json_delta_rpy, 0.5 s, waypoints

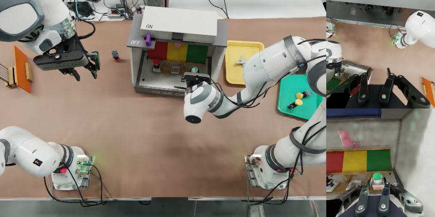R 458 -150 158, 92 -12 -38, -13 -99 0, 37. L 236 289 493, -18 -2 -98, -15 99 0, 52. Camera -88 16 1042, 35 1 -94, 0 -100 -1

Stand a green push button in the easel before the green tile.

{"right": {"position": {"x": 12.6, "y": -3.8, "z": -1.2}, "rotation": {"roll": -0.2, "pitch": -0.3, "yaw": 0.1}, "grip": 0.00}, "left": {"position": {"x": -0.7, "y": 0.5, "z": -1.7}, "rotation": {"roll": 0.2, "pitch": 0.2, "yaw": 0.1}, "grip": 0.61}}
